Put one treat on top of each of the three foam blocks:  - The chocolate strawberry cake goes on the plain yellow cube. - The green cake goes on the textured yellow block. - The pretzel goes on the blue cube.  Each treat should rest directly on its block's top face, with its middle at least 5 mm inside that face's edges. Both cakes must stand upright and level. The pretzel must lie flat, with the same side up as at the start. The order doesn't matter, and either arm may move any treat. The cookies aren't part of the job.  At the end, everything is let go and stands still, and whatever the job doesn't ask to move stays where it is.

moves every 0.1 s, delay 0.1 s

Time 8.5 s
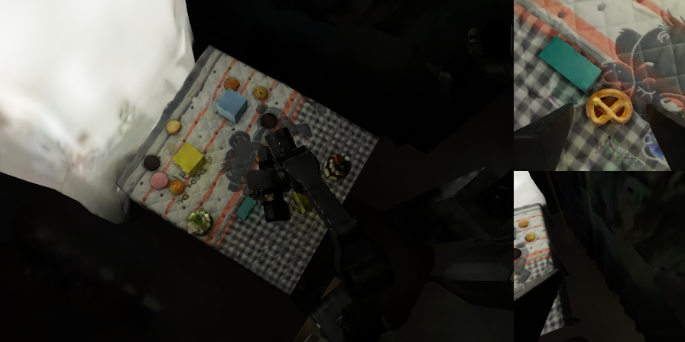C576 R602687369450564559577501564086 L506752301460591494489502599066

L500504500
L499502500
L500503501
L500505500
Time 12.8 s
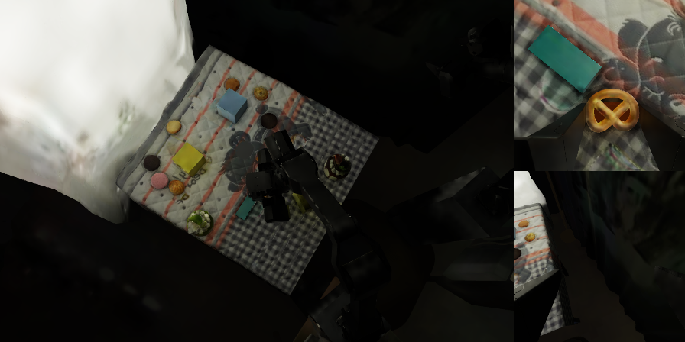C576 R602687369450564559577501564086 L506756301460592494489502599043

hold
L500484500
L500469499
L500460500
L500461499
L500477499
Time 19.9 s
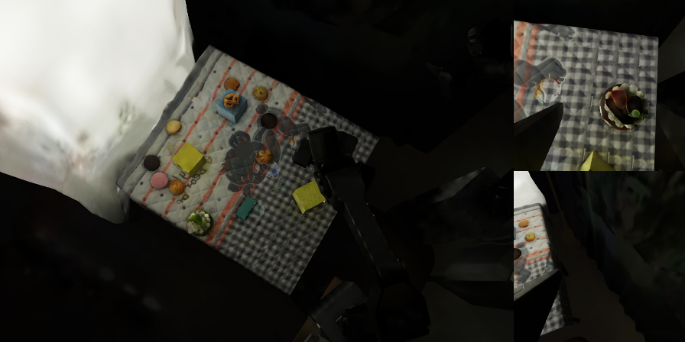C576 R602687369450564559577501564086 L554733318523585547589501454085

L507501493500504499500
L502500499
hold
hold
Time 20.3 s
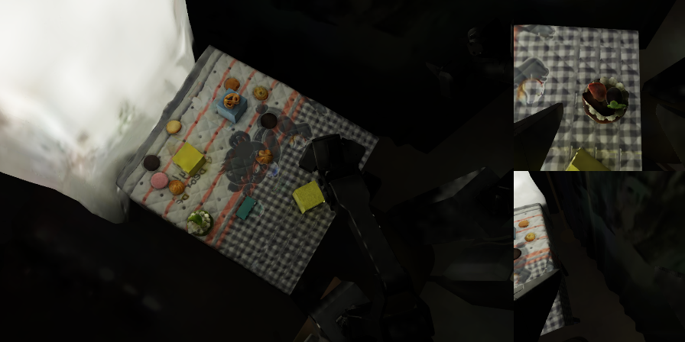C576 R602687369450564559577501564086 L556733317526585547587500451085

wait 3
L501506502
L501512502
L501515503
L501510501
L501509502
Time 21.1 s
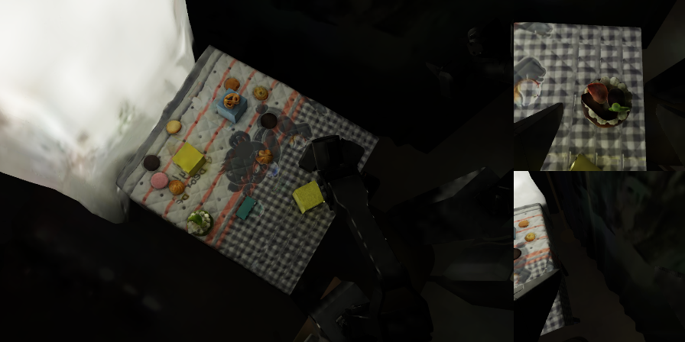C576 R602687369450564559577501564086 L556737318526584547587501451085

L501512503
L501515503
L501510502
L501510502
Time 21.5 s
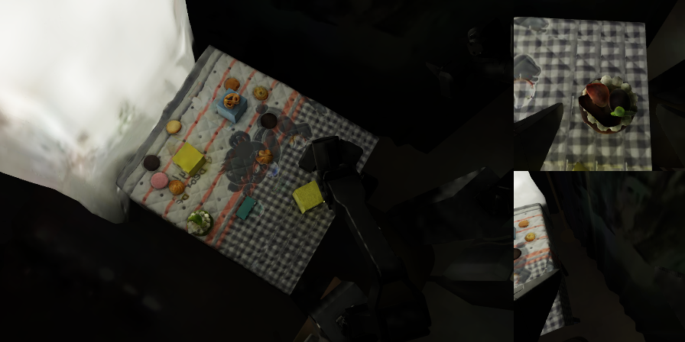C576 R602687369450564559577501564086 L557741319526584547587501451085

L502513503
L502516503
L501509502
L501510502
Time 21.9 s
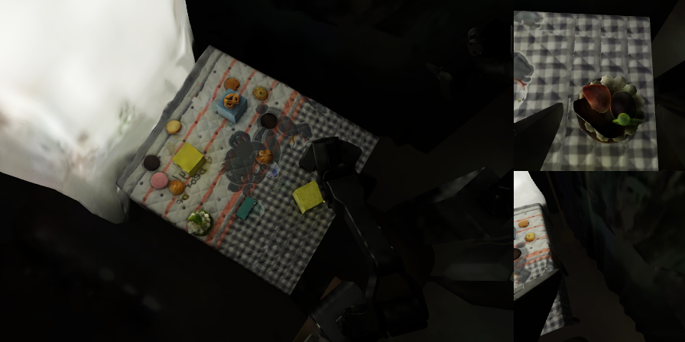C576 R602687369450564559577501564086 L558746320526584547587501451085

L501511502
L501514502
L501510502
L501507501
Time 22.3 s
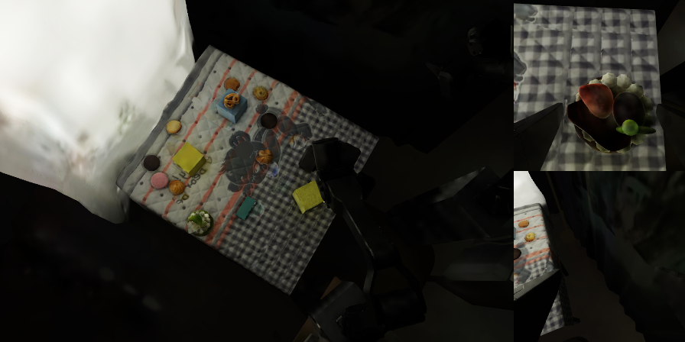C576 R602687369450564559577501564086 L558750321526584547587501451085

L501506500
L500504500500499500460
L500502500500500500460
L500501500500500500460
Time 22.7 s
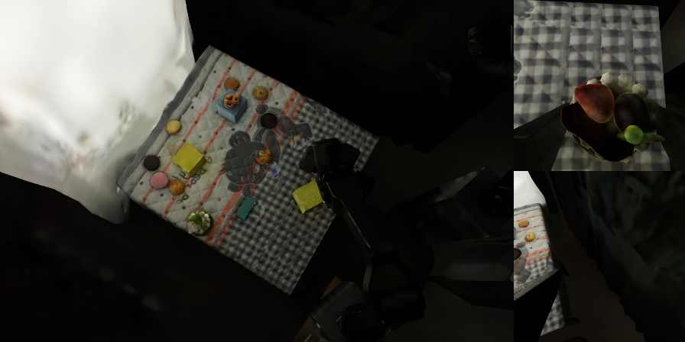C576 R602687369450564559577501564086 L558751321525584547587501452052

L500500500500500500460
L500501499500500500460
L500501499500500500460
L500501499500500500460
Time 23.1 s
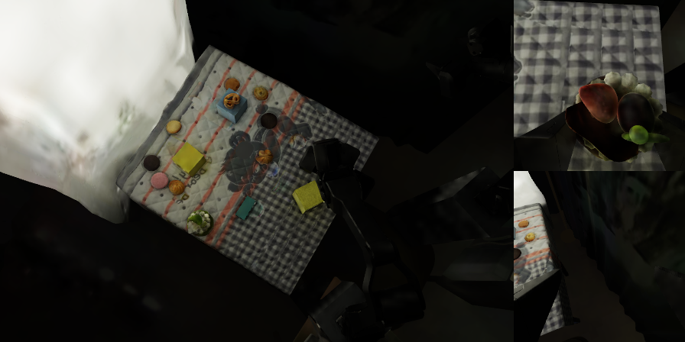C576 R602687369450564559577501564086 L558752321525584547587501452050

L498492500
L494483500
L489479501
L486481500
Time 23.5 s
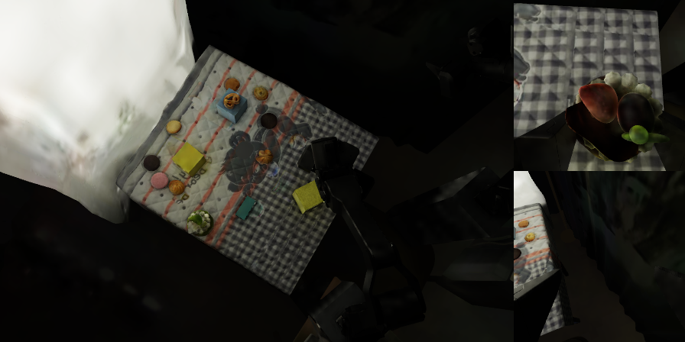C576 R602687369450564559577501564086 L556747321526584547588500452050

L491489500
L498496501
hold
hold
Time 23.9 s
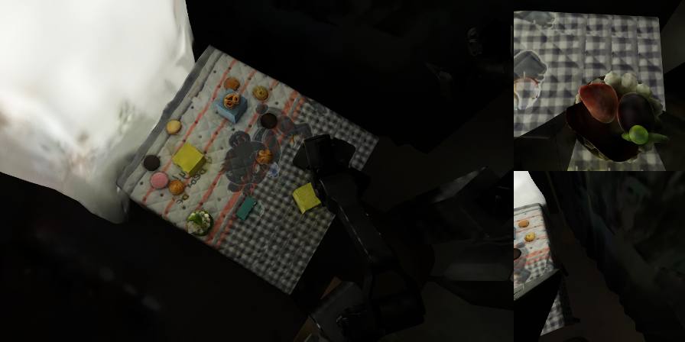C576 R602687369450564559577501564086 L554744321526584547587501451050

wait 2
L494498503500497500490
L476496510499489500490
L454492518498479500490
L430488523497468501490
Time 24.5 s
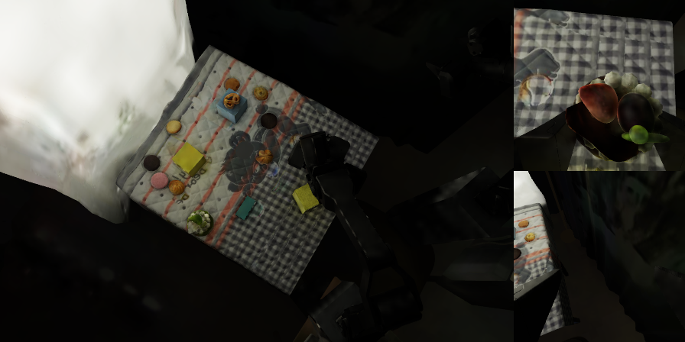C576 R602687369450564559577501564086 L545743325519585549593500464050

L413485522498461500490
L401483516499456500490
L396484506500455500490
L396483496502455500490
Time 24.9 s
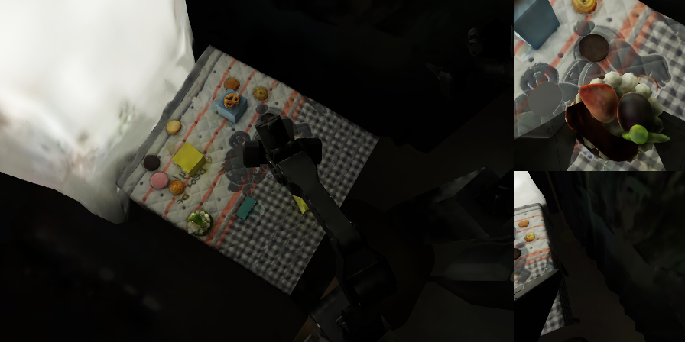C576 R602687369450564559577501564086 L507737331488587548598501522050

L404484487503458500490
L418487482504463500490
L438490482503472501490
L463494488502483501490
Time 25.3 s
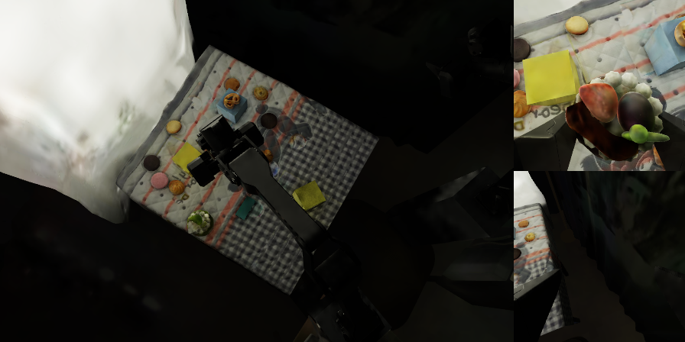C576 R602687369450564559577501564086 L473733323463585538573501568050

L486498495501494500490
L497499499
hold
hold
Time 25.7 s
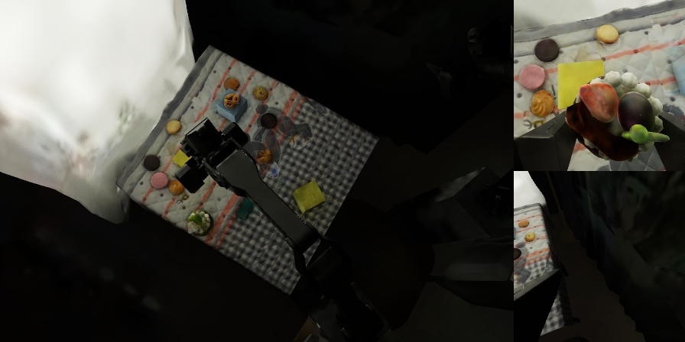C576 R602687369450564559577501564086 L469732322461585537570500572050

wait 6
L495500500
L489500501499499501490
L487501501
L488502501
